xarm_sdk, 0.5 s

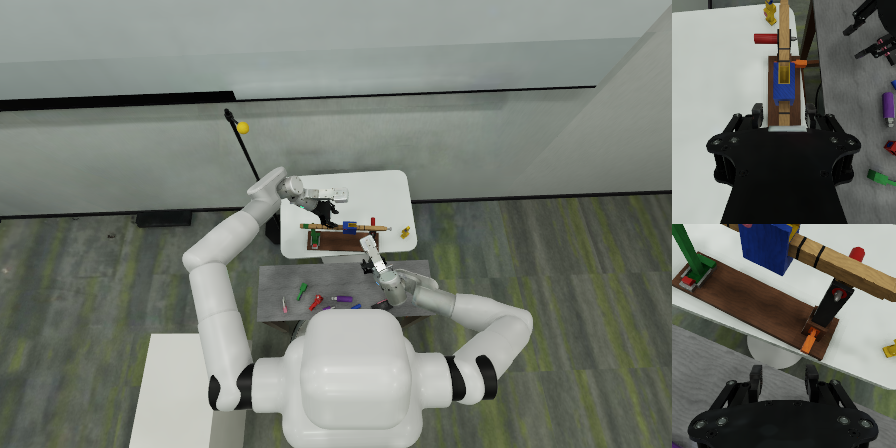R 379 -103 165, 58 16 -80, 38 -92 9, 36. L 515 24 258, -4 -52 -85, -100 7 0, 44. Camera 37 14 1368, 38 0 -93, -4 -100 -2
right.set_servo_cartesian([379.4, -103.0, 165.3, 173.5, -36.7, 26.2])
right.set_gripper_position(438)
left.set_servo_cartesian([514.7, 23.9, 257.8, 180.0, -31.6, -94.3])
left.set_gripper_position(524)

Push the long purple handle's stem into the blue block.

right.set_servo_cartesian([360.4, -99.2, 169.3, 173.1, -35.0, 30.8])
right.set_gripper_position(452)
left.set_servo_cartesian([514.9, 23.7, 258.4, 180.0, -31.6, -94.3])
left.set_gripper_position(529)
